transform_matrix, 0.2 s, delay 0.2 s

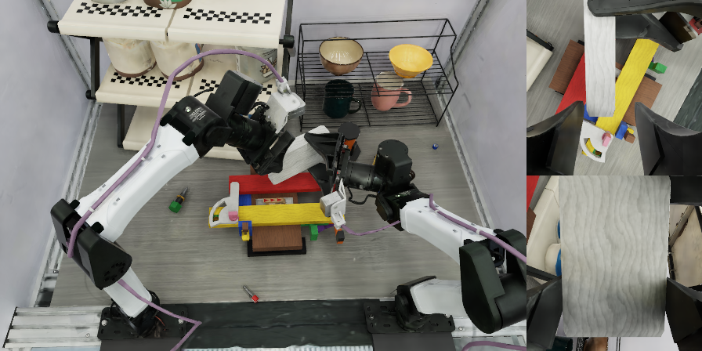R 314 -83 233, 30 95 -8, 4 7 100, 95. L 275 0 281, 29 -65 -70, -89 -46 6, 53. Camera -193 21 953, 53 0 -85, -2 -100 -1
right matrix: -0.952 0.039 0.302 0.314 0.304 0.069 0.950 -0.083 0.017 0.997 -0.078 0.233; gripper: 0.095
left matrix: 0.363 -0.886 0.289 0.275 -0.607 -0.460 -0.648 0.000 0.707 0.060 -0.705 0.281; gripper: 0.053

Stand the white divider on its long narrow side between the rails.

right matrix: -0.952 0.004 0.305 0.312 0.305 0.050 0.951 -0.082 -0.012 0.999 -0.049 0.242; gripper: 0.055
left matrix: 0.332 -0.888 0.318 0.288 -0.581 -0.458 -0.673 -0.019 0.743 0.038 -0.668 0.278; gripper: 0.052
